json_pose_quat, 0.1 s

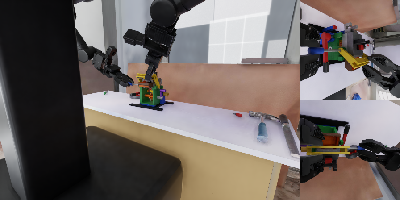R 239 -41 163, 55 55 -62, 73 5 69, 21. L 273 124 105, 9 -86 -50, -100 -7 -7, 16. Camera -368 -459 231, 80 55 -25, 57 -82 0
{"right": {"position": [0.239, -0.041, 0.163], "rotation": [0.060, 0.539, 0.722, 0.430], "gripper": 0.021}, "left": {"position": [0.273, 0.124, 0.105], "rotation": [0.318, 0.623, -0.604, 0.383], "gripper": 0.016}}

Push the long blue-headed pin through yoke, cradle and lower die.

{"right": {"rotation": [0.060, 0.540, 0.722, 0.429], "gripper": 0.000}, "left": {"position": [0.274, 0.117, 0.105], "rotation": [0.319, 0.622, -0.604, 0.383], "gripper": 0.000}}
